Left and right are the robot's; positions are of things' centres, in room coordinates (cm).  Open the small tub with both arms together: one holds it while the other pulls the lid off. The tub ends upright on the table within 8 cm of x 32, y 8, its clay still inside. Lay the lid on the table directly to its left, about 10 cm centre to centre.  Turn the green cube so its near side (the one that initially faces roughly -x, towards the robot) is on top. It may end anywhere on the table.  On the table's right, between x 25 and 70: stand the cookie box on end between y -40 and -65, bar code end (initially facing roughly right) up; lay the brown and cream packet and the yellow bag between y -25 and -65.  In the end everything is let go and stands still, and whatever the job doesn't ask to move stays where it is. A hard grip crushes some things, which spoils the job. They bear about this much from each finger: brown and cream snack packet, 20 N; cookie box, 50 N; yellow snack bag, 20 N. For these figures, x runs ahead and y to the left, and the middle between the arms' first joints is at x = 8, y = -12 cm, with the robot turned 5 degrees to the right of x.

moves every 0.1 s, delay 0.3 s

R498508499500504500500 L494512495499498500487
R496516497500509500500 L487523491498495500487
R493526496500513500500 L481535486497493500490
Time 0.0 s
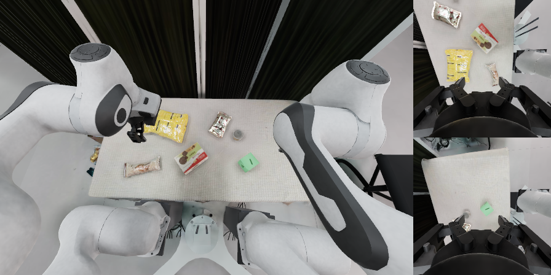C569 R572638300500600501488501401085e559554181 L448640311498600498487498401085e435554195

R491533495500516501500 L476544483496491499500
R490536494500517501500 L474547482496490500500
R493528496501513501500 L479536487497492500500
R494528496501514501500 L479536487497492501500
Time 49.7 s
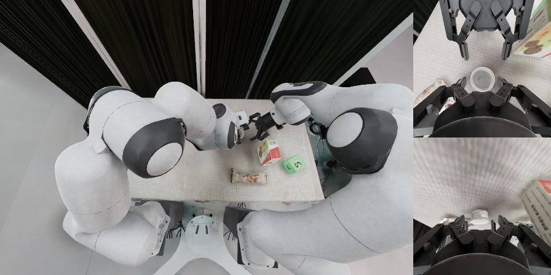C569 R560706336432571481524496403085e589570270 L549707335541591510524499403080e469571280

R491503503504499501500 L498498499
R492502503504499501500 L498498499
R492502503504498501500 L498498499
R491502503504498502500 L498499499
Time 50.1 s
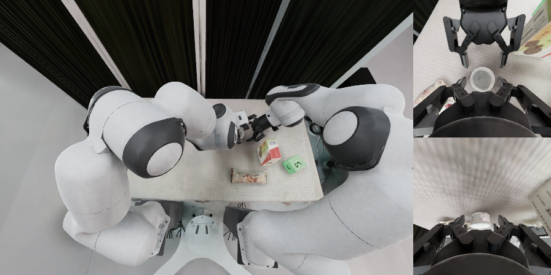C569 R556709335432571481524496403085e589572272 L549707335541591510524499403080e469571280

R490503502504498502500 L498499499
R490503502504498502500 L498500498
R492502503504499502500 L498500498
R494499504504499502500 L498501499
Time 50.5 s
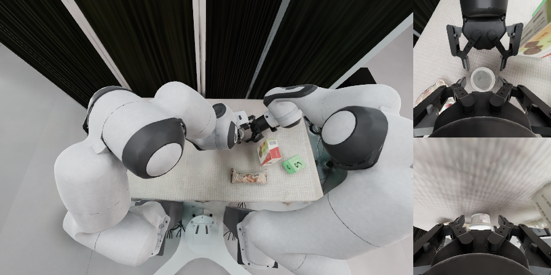C569 R555710335432571481524496403085e588573273 L549706335541590510525500403080e469570280

R496498504504499502500
R497497505504498502500
R497496505504498501500
R497496505504498501500
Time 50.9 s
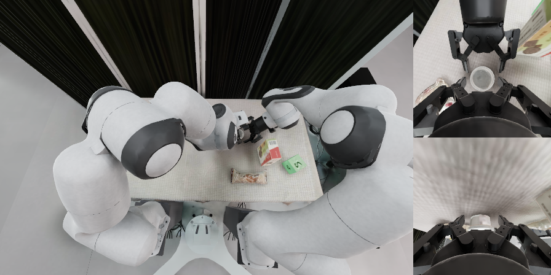C569 R554712334432571481523496403085e588573273 L549707334541591510524500403080e468570280

R497496504503499501500
R498497503
R500497502
R501497501
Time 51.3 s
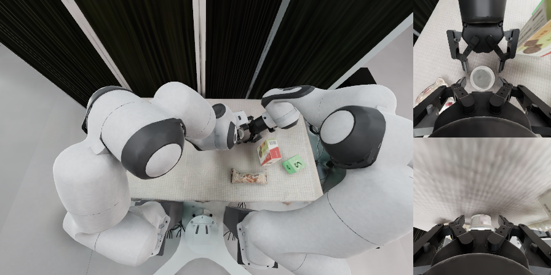C569 R553712335432571481525498403085e588573273 L549707334541591510524500403080e468570280

R502498500
R502498500
R501498500
hold
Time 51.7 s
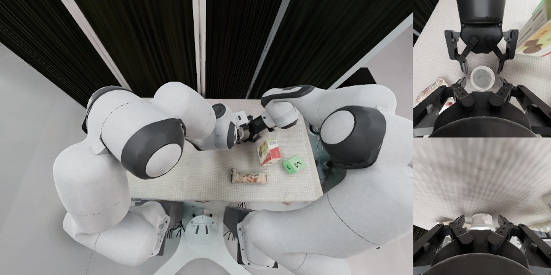C569 R553711336432571482525500403085e588573273 L549707334541591510525500403080e468570280

hold
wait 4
R500500498500500500460 L501500500500500500460
R500500498500500500460 L501500500500500500460
R500500498500500500460 L501500500500500500460
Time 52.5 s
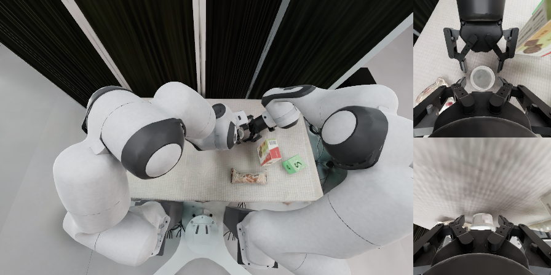C569 R553711336432571482525500403085e589573273 L549707334541591510525500403080e468570280

R500500498500500500460 L501500500500500500460
R500500499500500500460 L501500500500500500460
R500500498500500500460 L501501499500500500460
R500501498500500500460 L501501499500500500460
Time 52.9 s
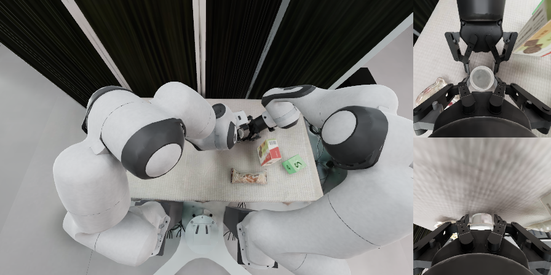C569 R553711336432571483525500403054e589573273 L549706335541591510525500403057e468570280

R500501498500500500460 L501501499500500500460
R500501498500500500460
hold
hold
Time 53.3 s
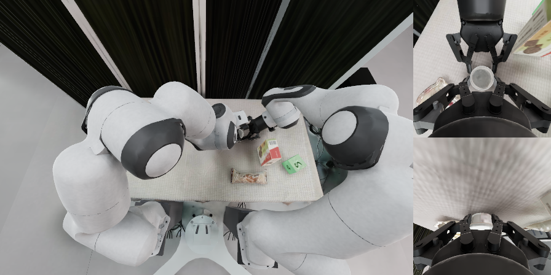C569 R553711336432571483525500403051e589573272 L549706335541591510525500403057e468570280

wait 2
R499497499 L501492500
R499493499 L501484500
R499490499 L500476500
R498487501 L500468501
R498485502 L498461502
R497485502 L497456502
R498488502 L491449500
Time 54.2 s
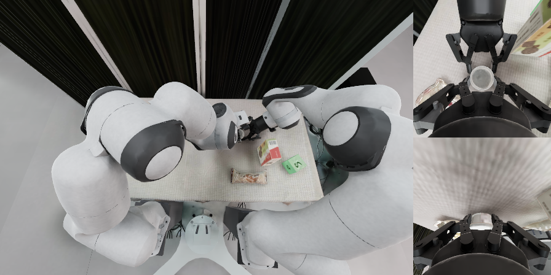C569 R554709335432571483525500403051e588571271 L549705334541591509524499403057e468568278

R499492502 L485442498
R500497502 L481440497
R502499502 L469448493502504500490
R502495504 L454466487501509501490
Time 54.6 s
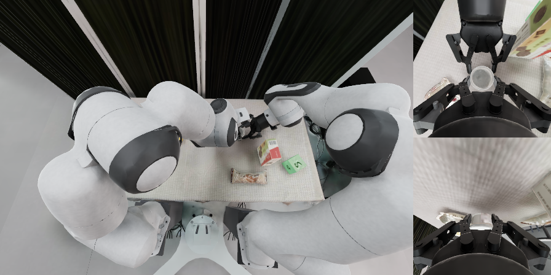C569 R552703335431570483526502403051e587568269 L548697334541591508524498403057e466563272

R503491507 L443483483500513501490
R494488504 L440494481500515501490
R485486500499503499490 L441498481501516501490
R476485495499504499490 L444499481501517500490
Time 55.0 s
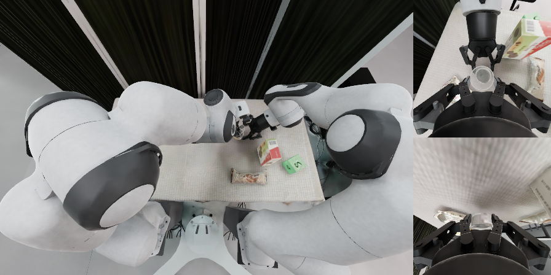C569 R552703334431570482526501403051e586567268 L541684332542590507518499402057e460556263

R479488496499504499490 L457497484501513500490
R474491494499505498490 L458497484501513500490
R469494492499506498490 L457497483502514500490
R462496490499507498490 L452498482502516500490
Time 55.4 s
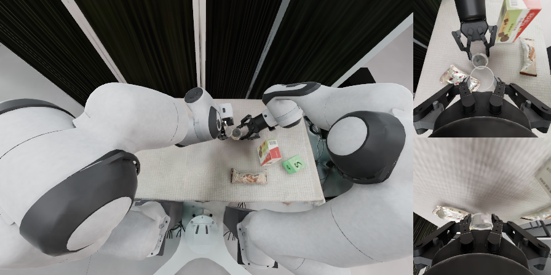C569 R547700332430569483525501403051e584565266 L525685328542591500503499400057e454552257

R468496492499506497490 L458497486501513500490
R467496491499505497490 L456497486501513500490
R465495492500506497490 L454497486501514499490
R461495491500506498490 L449498484501515500490
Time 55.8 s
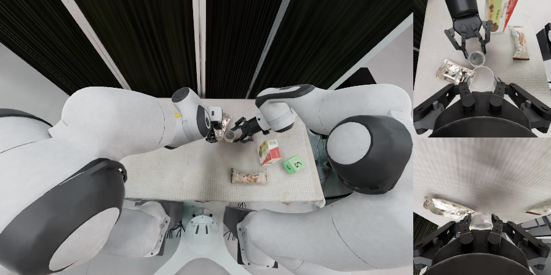C569 R537700327429569486520501402051e581562264 L515686324542591494490499401057e451550253

R468495494500505498490 L456499487501512500490
R466495493500505498490 L454499486502513500490
R464495493501505498490 L452499485502515501490
R459495492501506499490 L447500483501516501490
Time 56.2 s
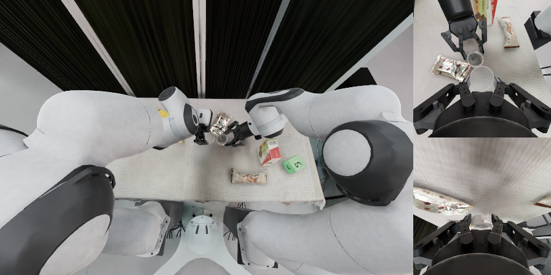C569 R526700322429570489516500401051e576560262 L504686321542590489478499402057e448549249

R466495494501504499490 L455499486501513501490
R465495494501503499490 L454500485501513501490
R463494494502504499490 L452500484501515501490
R458494494502505500490 L448500482501517501490
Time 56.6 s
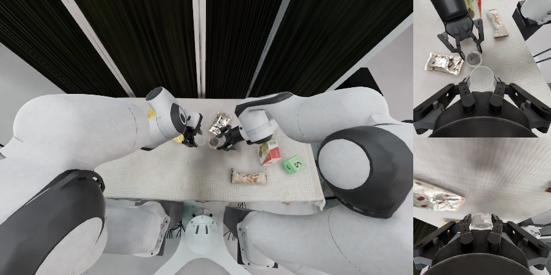C569 R516700317429570492510498400051e572558260 L492686317541590484466499406057e446548246

R464494496502503500490 L456500486501514501490
R462494495502503500490 L454500485501513501490
R460494495502504500490 L453500484501515501490
R455494494502504500490 L448500482501516501490
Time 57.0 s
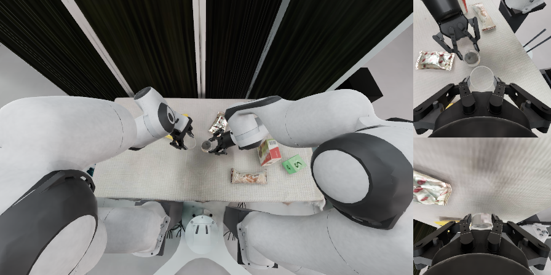C569 R506700313429571495505498400051e568557259 L480687314538590480454499411057e444547243

R461494496502503501490 L456500485501513501490
R459494496502503501490 L455500484501513500490
R457494496502504501490 L454500482501515500490
R452495495502504502490 L449500481501516500490
